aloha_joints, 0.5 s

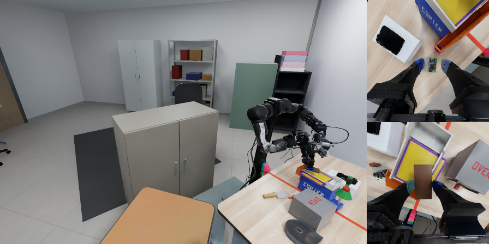R joints 39 14 -55 97 26 -36 -87, 316 5 187, 39 15 -91, 35 -94 -1, 40. L joints -34 -73 53 101 -62 -24 43, 282 200 173, 31 -36 -88, -78 -62 -1, 40. Camera 590 -1112 843, -76 52 -39, 56 83 0
[-0.585, -1.267, 0.933, 1.757, -1.082, -0.417, 0.747, 0.42, 0.686, 0.236, -0.966, 1.689, 0.457, -0.631, -1.512, 0.42]

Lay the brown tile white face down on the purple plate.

[-0.585, -1.267, 0.933, 1.757, -1.082, -0.417, 0.747, 0.42, 0.733, 0.112, -0.967, 1.490, 0.466, -0.583, -1.431, 0.35]
